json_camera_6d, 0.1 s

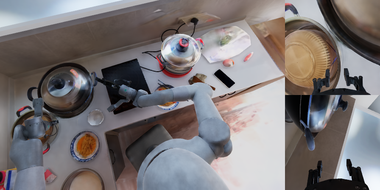R -237 -87 763, -88 -41 23, -26 2 -96, 55. L -558 174 802, -39 12 91, 88 -25 40, 32. Camera 931, 0 -31 -95
{"right": {"position": [-0.237, -0.087, 0.763], "rotation": [-0.389, 0.913, 0.122, -0.262, 0.017, -0.965], "gripper": 0.055}, "left": {"position": [-0.558, 0.174, 0.802], "rotation": [-0.274, -0.962, 0.007, 0.880, -0.248, 0.405], "gripper": 0.032}}

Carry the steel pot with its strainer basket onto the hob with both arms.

{"right": {"position": [-0.237, -0.087, 0.763], "rotation": [-0.389, 0.913, 0.122, -0.263, 0.017, -0.965], "gripper": 0.056}, "left": {"position": [-0.563, 0.176, 0.817], "rotation": [-0.274, -0.962, 0.012, 0.881, -0.246, 0.404], "gripper": 0.031}}
